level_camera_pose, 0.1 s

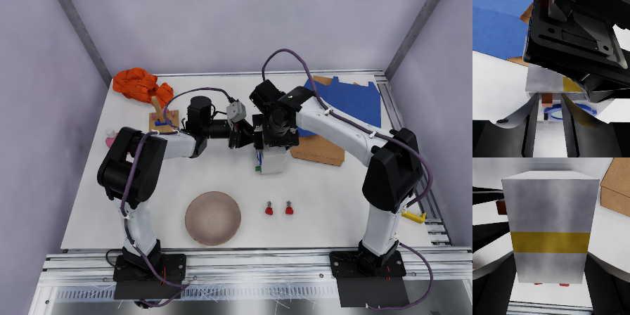R 98 729 459, -4 94 35, 99 0 11, 70. L 46 725 502, 98 14 11, 11 0 -99, 25. Camera 855, -2 86 50, 100 2 0
R524682365496594535599500511070 L512681375598514511511500401025

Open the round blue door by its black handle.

R524682364496594534599501511028 L510683375598516511512499401026
